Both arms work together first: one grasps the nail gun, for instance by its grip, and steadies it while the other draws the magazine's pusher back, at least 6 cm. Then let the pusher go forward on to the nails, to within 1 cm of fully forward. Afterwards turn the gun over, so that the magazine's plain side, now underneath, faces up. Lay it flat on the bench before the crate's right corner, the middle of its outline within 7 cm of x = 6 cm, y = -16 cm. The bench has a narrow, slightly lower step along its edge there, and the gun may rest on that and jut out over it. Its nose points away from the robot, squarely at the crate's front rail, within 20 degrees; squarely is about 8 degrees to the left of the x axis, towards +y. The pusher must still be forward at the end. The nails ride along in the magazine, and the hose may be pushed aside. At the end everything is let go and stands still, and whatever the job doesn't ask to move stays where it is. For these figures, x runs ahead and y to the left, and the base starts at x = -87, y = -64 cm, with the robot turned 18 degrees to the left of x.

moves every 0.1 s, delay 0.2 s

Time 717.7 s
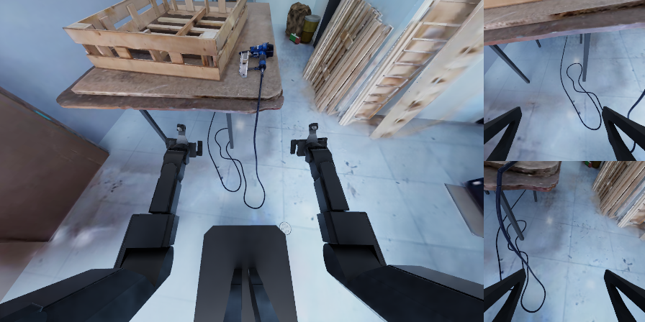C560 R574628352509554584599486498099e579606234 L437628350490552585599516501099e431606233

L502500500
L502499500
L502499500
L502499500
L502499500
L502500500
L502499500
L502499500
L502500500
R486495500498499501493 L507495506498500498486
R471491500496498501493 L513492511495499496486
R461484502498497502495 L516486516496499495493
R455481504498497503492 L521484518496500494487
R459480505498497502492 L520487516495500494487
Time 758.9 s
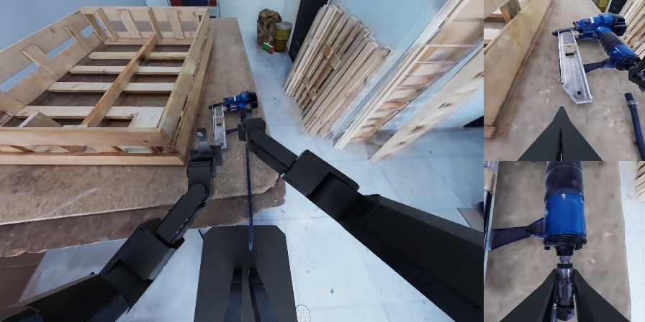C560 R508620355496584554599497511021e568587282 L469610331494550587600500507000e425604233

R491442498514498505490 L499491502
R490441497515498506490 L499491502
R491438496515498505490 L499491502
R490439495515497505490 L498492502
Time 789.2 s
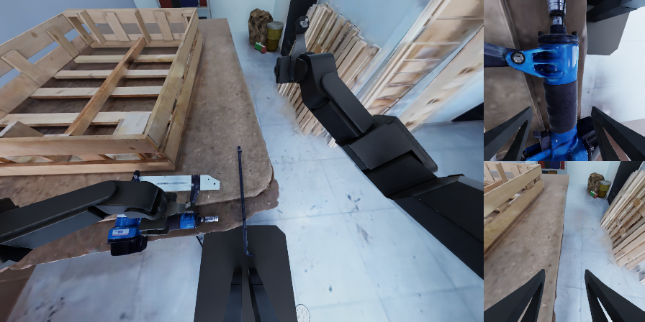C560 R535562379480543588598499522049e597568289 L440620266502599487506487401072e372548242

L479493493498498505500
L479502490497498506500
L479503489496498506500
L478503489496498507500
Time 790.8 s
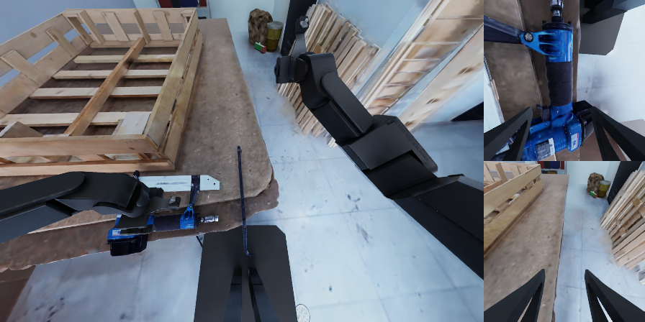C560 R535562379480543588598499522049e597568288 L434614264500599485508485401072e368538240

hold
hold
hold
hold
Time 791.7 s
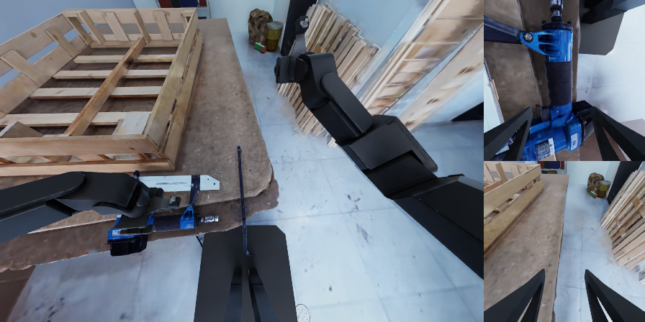C560 R535562379480543588598499522049e597568288 L434614264501599485508485401072e368538240

done
